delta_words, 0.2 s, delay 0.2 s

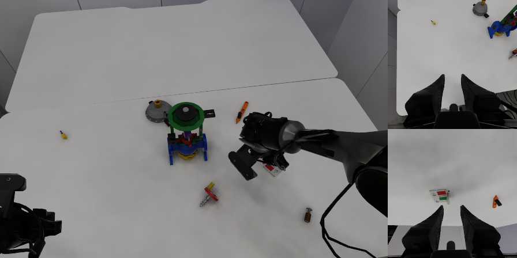R 199 628 398, 33 88 33, -58 -8 81, 35. L -294 514 175, 0 87 50, 100 0 0, 33. Camera 688, 0 80 60, 100 0 0

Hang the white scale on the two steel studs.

R right 12 down 11 near 4 tipnear 2 ccw 2 tipright 4 open 1 L right 0 open 1
